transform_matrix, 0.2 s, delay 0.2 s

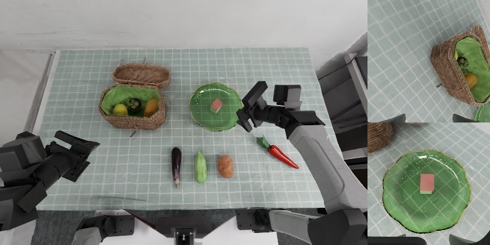R 384 -251 120, 49 45 -75, 71 -70 4, 69. L 243 290 210, 57 6 -82, 70 -55 45, 74. Camera 149 0 755, 33 -1 -94, -4 -100 0
right matrix: 0.505 0.713 0.486 0.384 0.551 -0.700 0.455 -0.251 0.664 0.038 -0.746 0.120; gripper: 0.069
left matrix: 0.425 0.704 0.569 0.243 0.833 -0.550 0.058 0.290 0.354 0.449 -0.820 0.210; gripper: 0.074

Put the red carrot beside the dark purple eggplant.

right matrix: 0.502 0.729 0.465 0.352 0.652 -0.673 0.351 -0.294 0.568 0.127 -0.813 0.143
left matrix: 0.425 0.703 0.571 0.243 0.833 -0.551 0.058 0.290 0.355 0.450 -0.819 0.210
